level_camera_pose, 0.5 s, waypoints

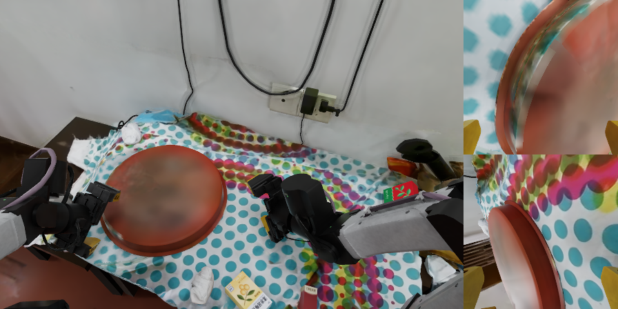R 66 609 389, -50 56 66, 34 83 -44, 89. L -289 604 341, 21 86 47, 38 -51 77, 94. Camera 674, 0 75 66, 100 0 0
R517652347450556566534583456089 L428651335521586547538449577094

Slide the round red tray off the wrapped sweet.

R516652347449556566534583456090 L434658340523586546537448577094
